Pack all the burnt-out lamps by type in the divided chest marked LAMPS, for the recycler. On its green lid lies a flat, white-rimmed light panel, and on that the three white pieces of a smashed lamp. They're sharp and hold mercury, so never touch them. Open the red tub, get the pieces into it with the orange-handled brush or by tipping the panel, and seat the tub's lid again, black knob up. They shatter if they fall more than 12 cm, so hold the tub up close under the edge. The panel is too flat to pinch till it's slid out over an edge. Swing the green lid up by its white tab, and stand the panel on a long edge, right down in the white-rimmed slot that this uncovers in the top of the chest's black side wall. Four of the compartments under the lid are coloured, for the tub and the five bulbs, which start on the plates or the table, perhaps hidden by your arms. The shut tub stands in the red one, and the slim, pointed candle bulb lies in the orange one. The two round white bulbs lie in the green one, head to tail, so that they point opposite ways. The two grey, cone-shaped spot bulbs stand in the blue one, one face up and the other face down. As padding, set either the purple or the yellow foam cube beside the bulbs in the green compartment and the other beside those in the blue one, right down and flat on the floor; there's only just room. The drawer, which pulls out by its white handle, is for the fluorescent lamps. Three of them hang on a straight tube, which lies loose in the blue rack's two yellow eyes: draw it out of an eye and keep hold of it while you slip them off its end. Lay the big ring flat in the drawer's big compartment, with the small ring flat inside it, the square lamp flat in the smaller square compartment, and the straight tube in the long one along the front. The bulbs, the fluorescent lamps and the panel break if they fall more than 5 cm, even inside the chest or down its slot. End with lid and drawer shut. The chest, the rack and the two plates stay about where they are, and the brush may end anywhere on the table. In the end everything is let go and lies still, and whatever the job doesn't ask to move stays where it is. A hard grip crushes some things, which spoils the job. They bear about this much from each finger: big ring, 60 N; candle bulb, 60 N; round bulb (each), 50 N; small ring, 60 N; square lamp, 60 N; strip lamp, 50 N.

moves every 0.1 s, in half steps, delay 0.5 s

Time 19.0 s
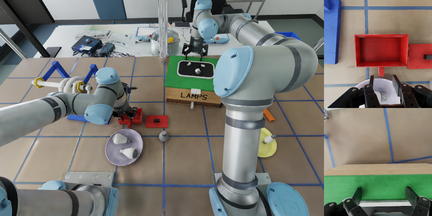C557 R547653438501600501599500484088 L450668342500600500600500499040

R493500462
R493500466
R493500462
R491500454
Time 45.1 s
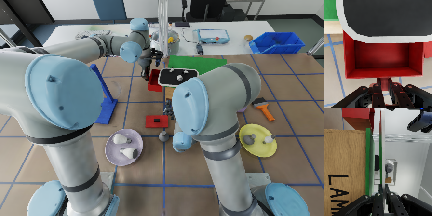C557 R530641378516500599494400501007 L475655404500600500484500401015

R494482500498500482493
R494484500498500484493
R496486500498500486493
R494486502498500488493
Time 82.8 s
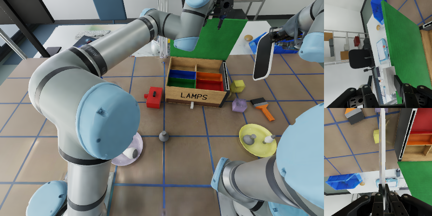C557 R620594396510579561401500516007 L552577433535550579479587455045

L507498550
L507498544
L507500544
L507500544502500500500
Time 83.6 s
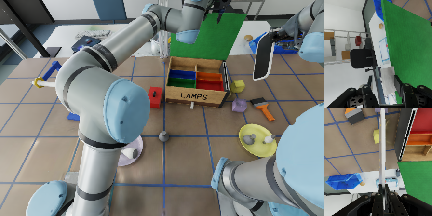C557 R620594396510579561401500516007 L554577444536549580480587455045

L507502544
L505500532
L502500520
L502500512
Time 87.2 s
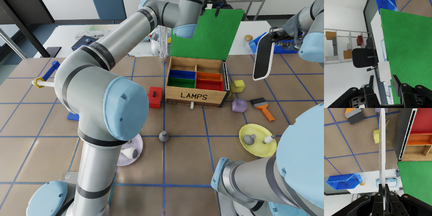C557 R620594396510579561401500516007 L551572446536548580481588457040

L500494496
L500494496
L500494496
L500496498
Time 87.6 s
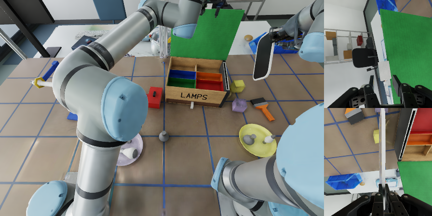C557 R620594396510579561401500516007 L551572445536548580481588457040

hold
hold
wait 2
L490516502496500502500
L464560505486496508500
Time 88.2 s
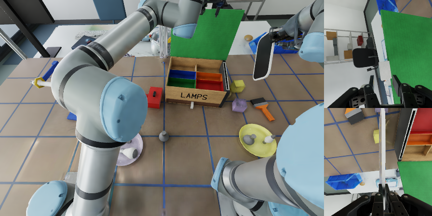C557 R620594396510579561401500516007 L551571445536547580481588457040

L420626503470490517500
L366702494452484525500
L380680492456484523500
L337730471442480529500
L373676470456484523500
L329726439442480529500
L365674446454484521500
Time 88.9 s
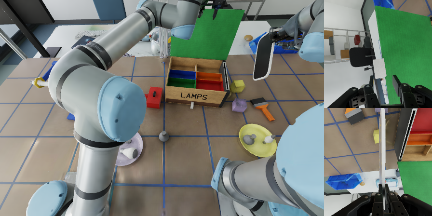C557 R620594396510579561401500516007 L547577445533552578479585452040

L318722407440478527500
L357670420452484521500
L314710375438478527500
L356660398452484521500
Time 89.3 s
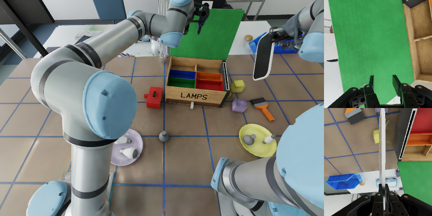C557 R620594396510579561401500516007 L530602443521571568475571434040

L321688353440480525500
L364640382454484519500
L341658343446482521500
L380616376458486517500
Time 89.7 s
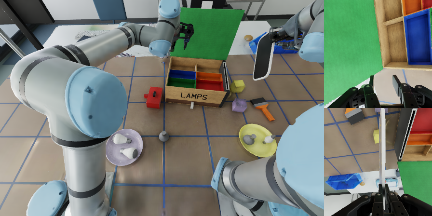C557 R620594396510579561401500516007 L512625434509585552474552419040

L367624350452484519500
L373614346454486517500
L392596362460488515500
L420568397470490511500
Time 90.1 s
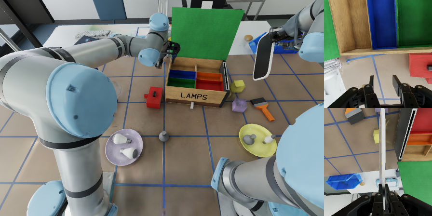C557 R620594396510579561401500516007 L495644421498594534476533409040

L451540435482494506500
L473522464490496504500
L486510482
L492504492
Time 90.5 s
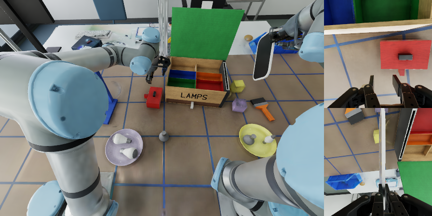C557 R620594396510579561401500516007 L477661403488598513481511402040

L496502496
hold
hold
hold
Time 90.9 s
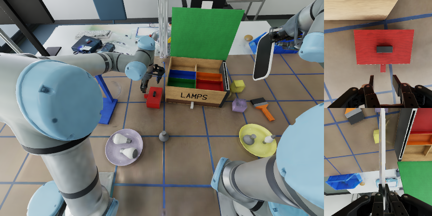C557 R620594396510579561401500516007 L470667393485599503484501401040

hold
R498504506498500502493
R490510520490500506493
R477522540478500510493
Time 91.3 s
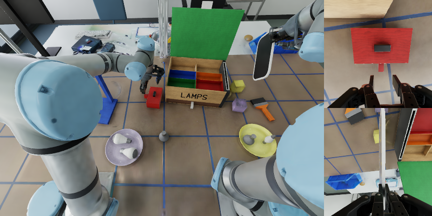C557 R620594396510579561401500516007 L469668392484599502484500401040

R457536561466500515493
R435550577452500519493
R415564585442500519493
R396574588434500517493
R383580580430498513493
R375580568430498509493
R379576552434496505493
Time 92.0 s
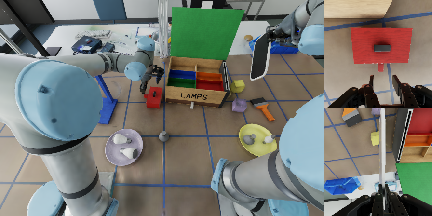C557 R617597400506584554401497516007 L469668392484599502485500401040

R391564538444496501493
R416550523456496499493
R444532513472496498493
R466520507484498498493
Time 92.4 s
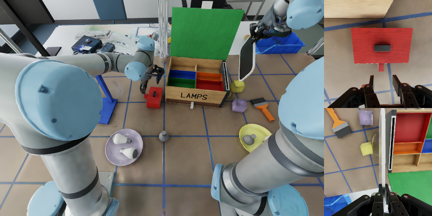C557 R606605411499595531402494517007 L469668392484599502485500401040

R482510502492498498493
R492506502
R496502502
hold
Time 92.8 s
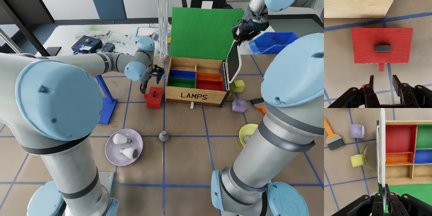C557 R593613416498600507401497516007 L469668392484599502485500401040

hold
hold
hold
hold
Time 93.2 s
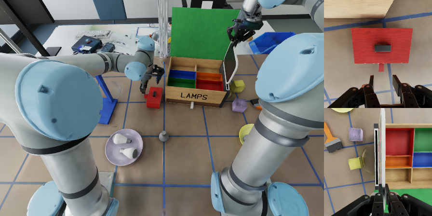C557 R590614416498600502401498516007 L469668392484599502484500401040

hold
R502502498
R504504500
R504504500
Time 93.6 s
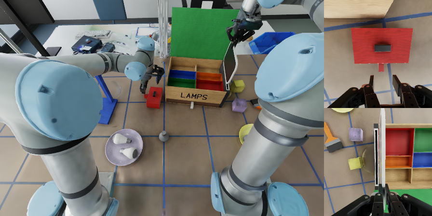C557 R590615417499600502401498515007 L469668392484599502484500401040

R506506500
R506506500
R506506500
R506508500
R506508500
R506508500
R508508500
R508508500
R508508500
